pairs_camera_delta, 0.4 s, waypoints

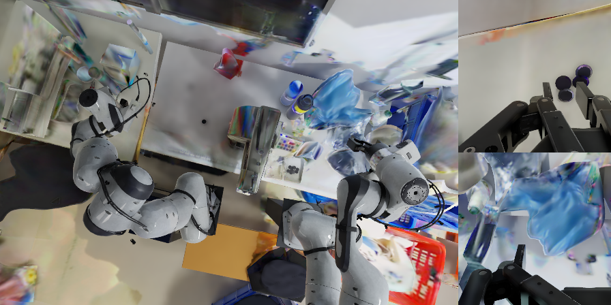R 482 -45 975, 8 -42 91, -98 -18 0, 88. L -487 -167 1282, 0 7 100, -39 92 -7, 30. Camera 1326, 0 -8 -100

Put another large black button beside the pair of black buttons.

L: position x=-34 y=+0 z=+10 rotation rx=-0.5 ry=-0.2 rz=-2.5 grip=-1
